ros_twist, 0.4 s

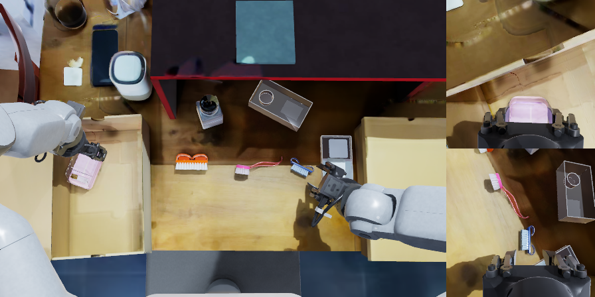R 342 -232 99, 36 16 -92, 86 -45 25, 47. L 416 356 18, 0 0 -100, -33 -95 0, 62. Camera 164 -1 1235, 21 0 -98, 0 -100 0

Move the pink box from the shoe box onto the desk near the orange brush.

right_twist: {linear: {x: 0.000, y: 0.000, z: 0.000}, angular: {x: 0.00, y: 0.00, z: 0.00}}
right_gripper: {position: 0.048}
left_twist: {linear: {x: 0.002, y: -0.117, z: 0.148}, angular: {x: -0.03, y: 0.00, z: -0.03}}
left_gripper: {position: 0.045}
